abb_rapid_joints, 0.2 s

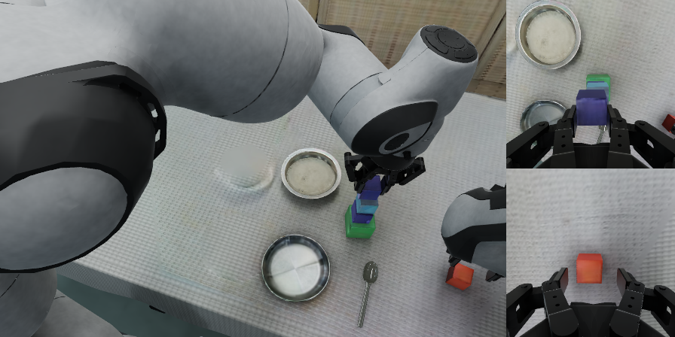R joints -13 0 4 -158 -1 158 -46, 381 -316 66, -1 -1 -100, -14 -99 1, 58. L joints -10 8 -29 -126 7 133 -104, 425 -88 177, 1 2 -100, 25 -97 -2, 33. Camera -5 1 812, 52 17 -84, 32 -95 1
T_ROB_R: MoveAbsJ [-13.3,0.4,3.6,-158.3,-1.0,158.3,-45.9], vmax, fine, tool0;
T_ROB_R: g_MoveTo 58.0;
T_ROB_L: MoveAbsJ [-10.3,8.3,-28.9,-126.5,7.1,133.1,-103.5], vmax, fine, tool0;
T_ROB_L: g_MoveTo 32.6;

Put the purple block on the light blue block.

T_ROB_R: MoveAbsJ [-13.0,0.0,3.6,-158.5,-0.3,158.2,-46.1], vmax, fine, tool0;
T_ROB_R: g_MoveTo 58.2;
T_ROB_L: MoveAbsJ [-10.4,10.4,-28.9,-125.0,7.2,134.1,-103.5], vmax, fine, tool0;
T_ROB_L: g_MoveTo 0.0;
